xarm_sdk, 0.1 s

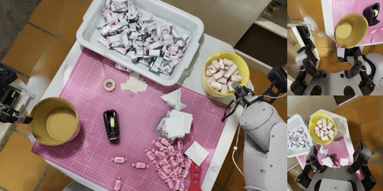R 597 -179 187, 52 7 -85, -27 -93 -24, 120. L 233 426 203, 23 -14 -96, -3 -99 14, 120. Camera 288 20 1014, 20 10 -98, 46 -89 0
right.set_servo_cartesian([597.2, -179.2, 186.6, -164.4, -27.6, -23.7])
right.set_gripper_position(845)
left.set_servo_cartesian([233.3, 425.9, 203.0, 171.8, -13.3, 0.3])
left.set_gripper_position(845)

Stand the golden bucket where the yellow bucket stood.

finish()
